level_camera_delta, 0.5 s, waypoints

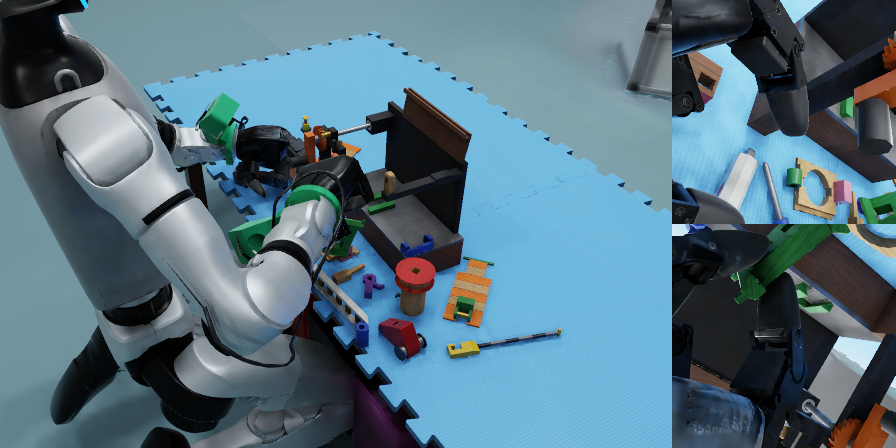R 7 572 719, 48 85 22, -15 -17 97, 11, tips 8 78 123, 5 98 116, -42 46 51. L -87 591 850, 29 32 -90, -94 25 -22, 51, tips -8 -57 130, -9 -117 125, -46 -48 60. Camera 655, 0 62 79, 100 0 0

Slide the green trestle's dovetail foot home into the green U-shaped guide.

R498493536499484478489 L500500500500500500506t500499500i500500500
